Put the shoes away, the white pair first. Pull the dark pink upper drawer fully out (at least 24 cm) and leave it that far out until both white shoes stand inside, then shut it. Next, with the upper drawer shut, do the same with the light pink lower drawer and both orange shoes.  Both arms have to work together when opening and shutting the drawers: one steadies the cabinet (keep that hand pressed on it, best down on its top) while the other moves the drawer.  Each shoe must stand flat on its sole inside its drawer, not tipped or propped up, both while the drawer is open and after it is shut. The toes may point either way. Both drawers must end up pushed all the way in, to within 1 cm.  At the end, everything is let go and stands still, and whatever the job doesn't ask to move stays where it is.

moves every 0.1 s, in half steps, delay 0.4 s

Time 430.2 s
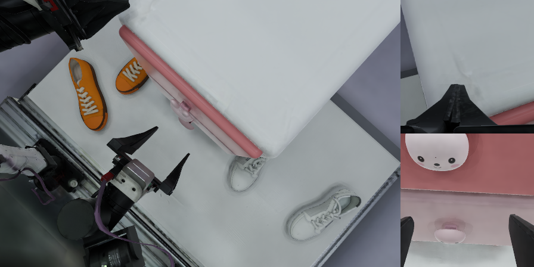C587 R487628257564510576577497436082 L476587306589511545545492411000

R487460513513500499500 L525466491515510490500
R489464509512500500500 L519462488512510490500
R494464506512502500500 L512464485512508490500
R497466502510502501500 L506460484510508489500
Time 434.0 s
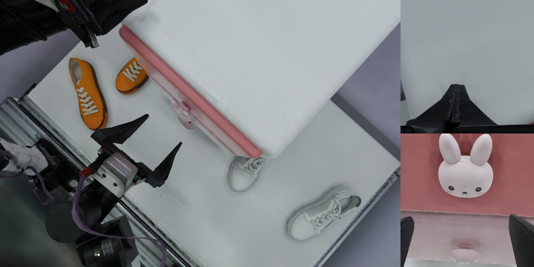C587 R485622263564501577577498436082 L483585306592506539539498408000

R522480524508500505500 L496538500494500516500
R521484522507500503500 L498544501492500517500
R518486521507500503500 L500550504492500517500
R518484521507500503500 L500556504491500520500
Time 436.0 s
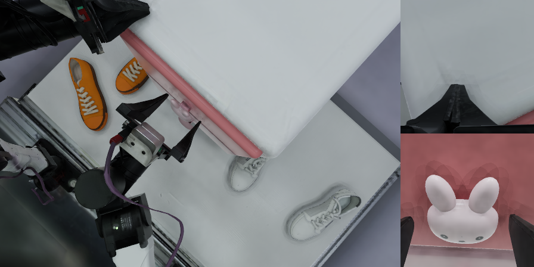C587 R493623273564501577577498436082 L482591306591515539539501408000

R508496509501500502486 L504558507487498518500
R508496509501500502460 L504558507487498518500
R508506505497500499460 L504558507487500518500
R502510503496498498460 L504558507487500518500
R497508507497496499460 L504558507487500518500
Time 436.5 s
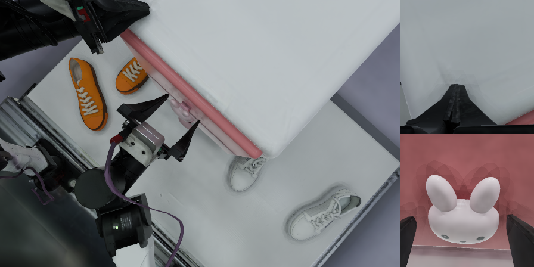C587 R493623273564501577577499436074 L482591306591515539539501408000

R497508507497496499460 L504558507487500518500
R497510507497496499460 L504558507487500518500
R478508483497494499490 L504558507487500518500
R457508463497494499490 L504558507487500518500
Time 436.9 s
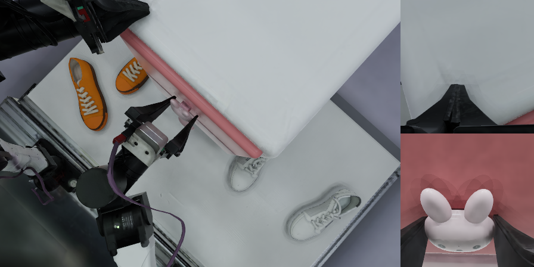C587 R495622273566501576576500434055 L482591306591515539539501408000

R439510442497494499490 L504558507487500518500
R426510421496494498490 L504558507487500518500
R420510416494494499490 L504558507487500518500
R440510436494494499490 L504558507487498518500
R442508440494494499490 L504558507487498518500
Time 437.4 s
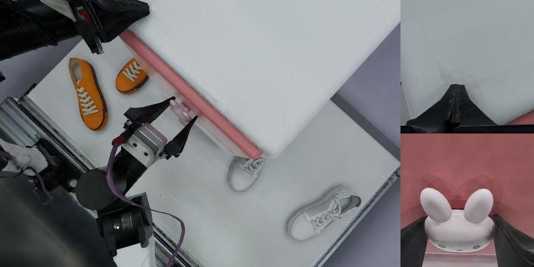C587 R493622272565500576576501435055 L482591306591515539539501408000

R437508436496494498490 L504558507487500518500
R426508421496494498490 L504558507487500518500
R436508434496494498490 L504558507487500518500
R437508436496492498490 L504558507487500518500
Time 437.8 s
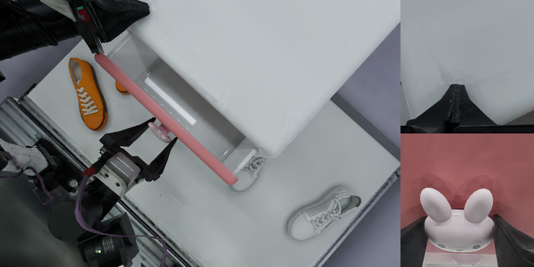C587 R484622262565500576576501435055 L482591306591515539539501408000

R437508436496492498490 L504558507487500518500
R427508423496492498490 L504558507487500518500
R437506436496492498490 L504558507487500518500
R437506436496490498490 L504558507487500518500
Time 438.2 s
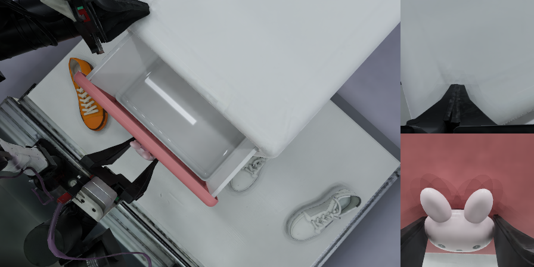C587 R476622254565500576576501435055 L482591306591515539539501408000

R437506436498490497490 L504558507487500518500
R430506428498490497490 L504558507487500518500
R438506437498490497490 L504558507487498518500
R446506445498486497490 L504558507487498518500
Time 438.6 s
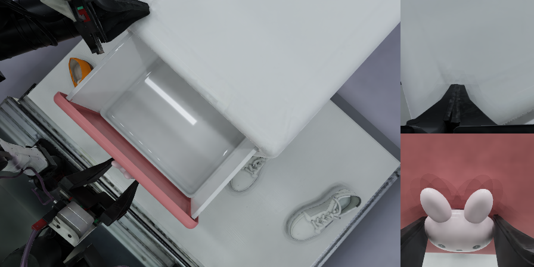C587 R468622245565500576576501435055 L482591306591515539539501408000

R454506454498484497490 L504558507487500518500
R455506455498482497490 L504558507487500518500
R455504460498482497490 L504558507487500518500
R458506465497482495490 L504558507486498516500
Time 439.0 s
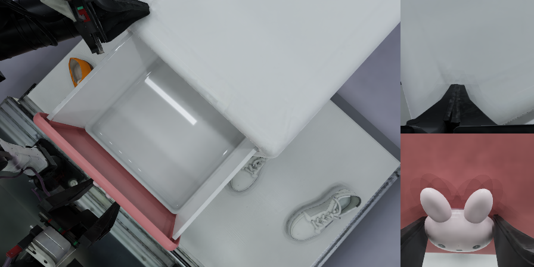C587 R461622237565500576576501435055 L482591306591515539539501408000

R463504472497482495490 L504558507486498516500
R466504472497482495490 L504558507486498516500
R465504475498482494490 L504560507486498519500
R465504475498480494490 L504558507487498518500
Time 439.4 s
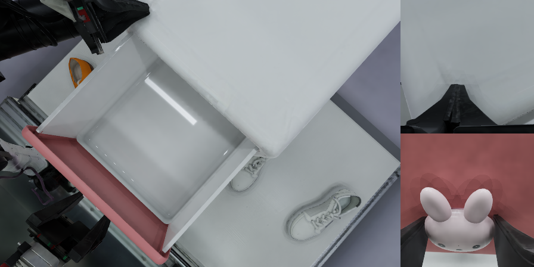C587 R456622232563501577577501437055 L482591305591515539539501408000

R464504473498480494490 L504558507486498516500
R467504478498480494490 L504558507486498516500
R470504483498482494490 L504558507486498516500
R475504487498482494490 L504558507486498516500
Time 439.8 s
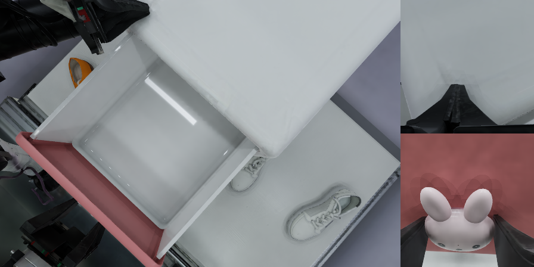C587 R454622229563501578578501437055 L482591305591515539539501408000

R476504489498484494490 L504558507487498518500
R476504489498484494490 L504558507487498518500
R476504489498484494490 L504558507486498516500
R479504492498484494490 L504558507486498516500
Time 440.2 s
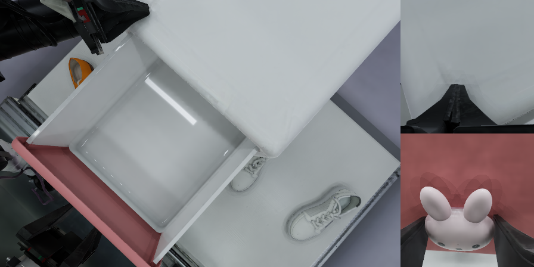C587 R453622227562501579579502438055 L482591305591515539539501408000

R483504499498488494490 L505558508486498516500
R487504506498490494490 L505558508486498516500
R487504506498492494490 L505558508486498516500
R487504506498492494490 L505558508486498516500
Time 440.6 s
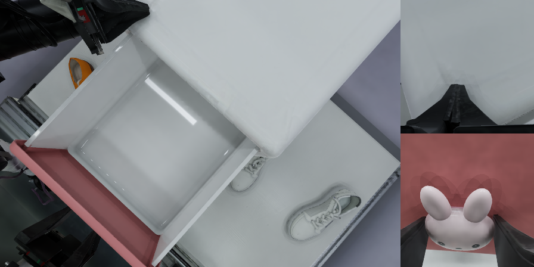C587 R452622226560501580580502440055 L482591305591515539539501408000

R487504506498492494490 L505558508487498518500
R487504506497492495490 L504558510487498518500
R487504506497494495490 L504558510486498516500
R488504508497494495490 L505556508486498516500
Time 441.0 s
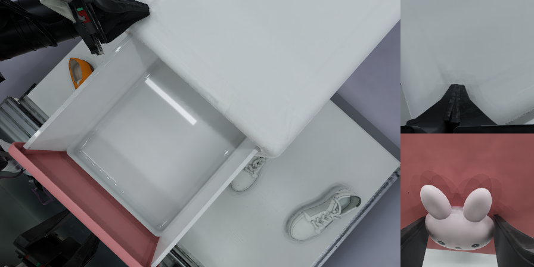C587 R452622225559501581581502441055 L482591305591515539539501408000

R488504508498494497490 L505558508486498516500
R488502508498496497490 L505558508486498516500
R490502506498496497490 L505558508486498516500
R490502506498496497490 L504558510486498516500
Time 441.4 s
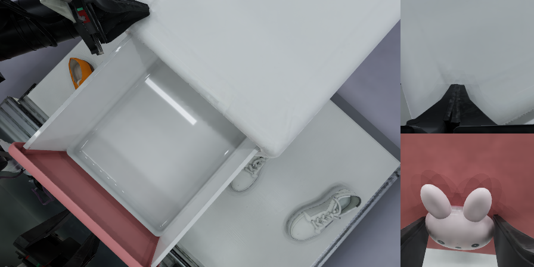C587 R452622225558501582582502442055 L482591305591515539539501408000

R490502506498496497490 L505558508487498518500
R490502506498496497490 L505558508487498518500
R490502506498496497528 L505558508486498516500
R490502506500496496528 L505558508486498516500
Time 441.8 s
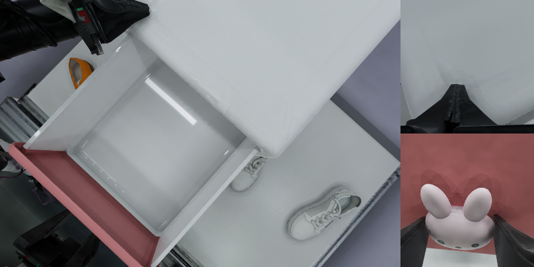C587 R452622225558501582582502442055 L482591305591515539539501408000

R490502506500496496526 L505558508486498516500
R516500499502512503500 L505558508486498516500
R521500499503514508500 L505558508486498516500
R519498497503514508500 L505558508486500516500
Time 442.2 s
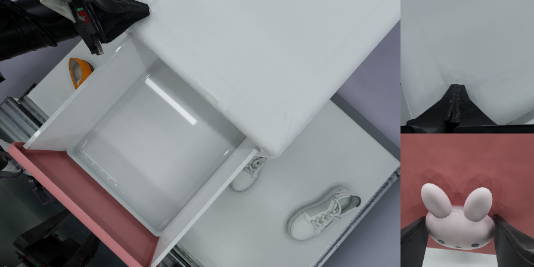C587 R450622226554500584584499446067 L482591305591515539539501408000

R521500496503514508500 L505558508486500516500
R509498485501504509500 L505558508486500516500
R497498473500492507500 L505558508486498516500
R495504444494478506500 L505558508486498516500
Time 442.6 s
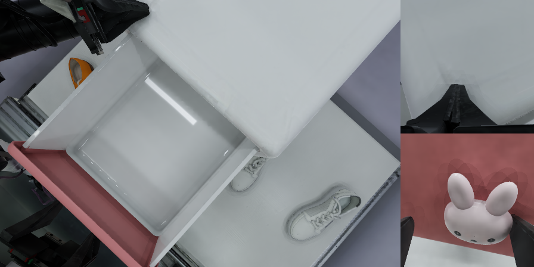C587 R447622226551499586586496449082 L482591305591515539539502408000

R498502418491466508500 L505558508486498516500
R503500427491470508500 L504558507486500516500
R532512427488478508500 L504558507486500516500
R556526431485486507500 L505558508486500516500
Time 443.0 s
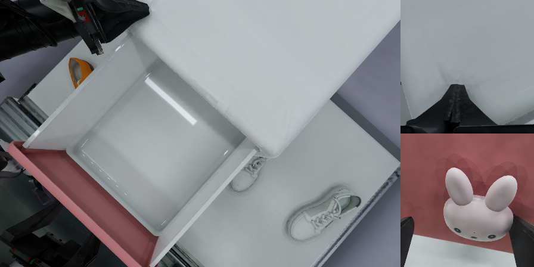C587 R447623226550500587587498450082 L482591305591515539539502408000

R568534421484486505500 L505558508486500516500
R561526432488490503500 L505558508486498516500
R569526434485492502500 L505558508486498516500
R574530438482494502500 L505558508486500516500
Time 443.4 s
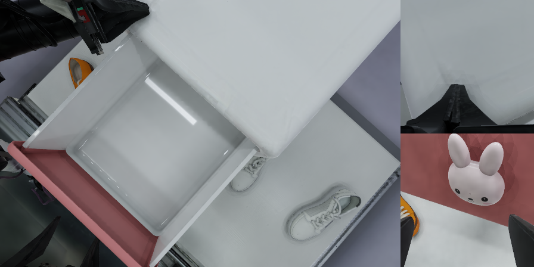C587 R444623216532506594595503467082 L482591305591515539539502408000

R583538433479492501500 L505558508486500516500
R575526443486496500500 L504558507486500516500
R586524449484500501500 L505558508486500516500
R590526455481502500500 L505558508486498516500
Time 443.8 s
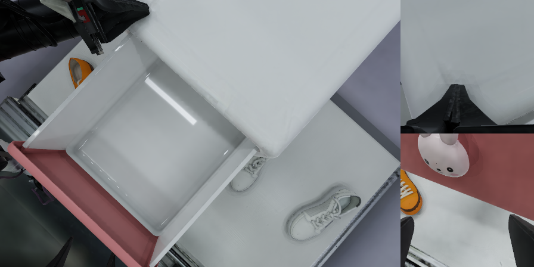C587 R450626207523513596597508476082 L482591305591515539539502408000

R601532454477502501500 L505558508486498516500
R591524463483506499500 L505558508486498516500
R597522466481510500500 L505558508486500516500
R599526470477510498500 L505558508486500516500
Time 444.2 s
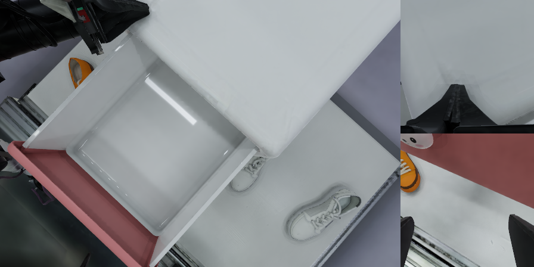C587 R458628199515522596598511482082 L482591305591515539539502408000

R609528470473512498500 L504558507486500516500
R589518472480510499500 L505558508486500516500
R587516468479508497500 L505558508486498516500
R588516470477510498500 L505558508486498516500
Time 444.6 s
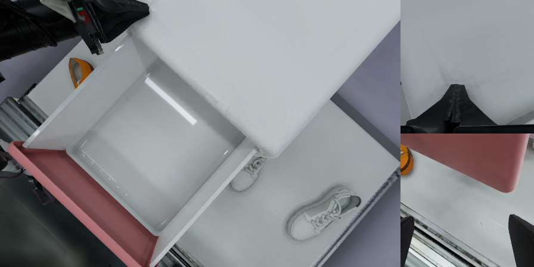C587 R469631194512532594597515482082 L482591305591515539539502408000

R601518473473514498500 L505558508486498516500
R601520487472514501505 L504558507486500516500
R588520501472508504505 L504558507486500516500
R568522513474504505500 L504558507486500516500
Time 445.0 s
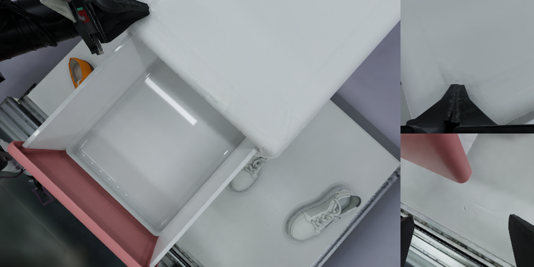C587 R481634191516543589595518474082 L482591305591515539539502408000

R550520534480496506500 L505558508486500516500
R542516551485492507500 L505558508486500516500
R548512560492494505500 L505558508486498516500
R539496546 L505558508486498516500
